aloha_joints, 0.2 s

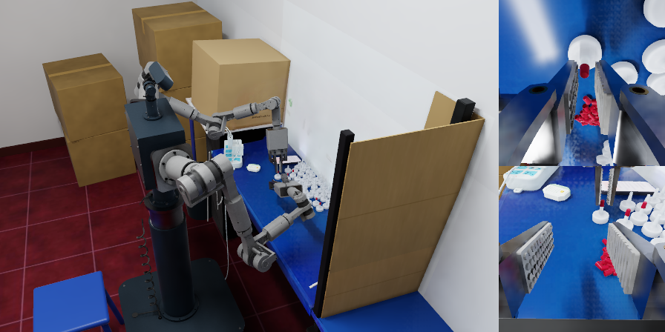R joints -76 94 91 -92 73 71 -68, 461 -14 90, 17 89 -42, 98 -18 0, 43. L joints 23 104 -88 -54 -32 105 -119, 527 128 49, -6 -30 -95, 98 -19 0, 13. Camera -269 -1451 1275, 31 76 -56, 93 -38 0
[0.398, 1.816, -1.531, -0.946, -0.553, 1.829, -2.072, 0.16, -1.322, 1.642, 1.591, -1.599, 1.274, 1.237, -1.179, 0.54]

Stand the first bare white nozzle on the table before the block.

[0.398, 1.816, -1.531, -0.946, -0.553, 1.829, -2.072, 0.00, -1.322, 1.642, 1.591, -1.599, 1.274, 1.237, -1.179, 0.56]
